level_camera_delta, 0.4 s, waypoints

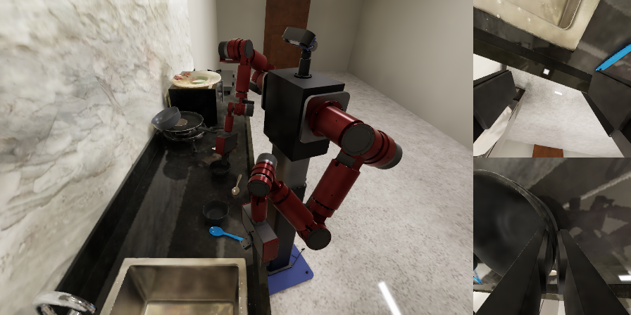R -60 684 960, -11 96 -24, 41 26 87, 6. L 67 651 430, 4 100 2, -37 0 93, 78. Camera 730, 0 56 83, 100 0 0

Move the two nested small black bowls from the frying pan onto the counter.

R500504500500500500494
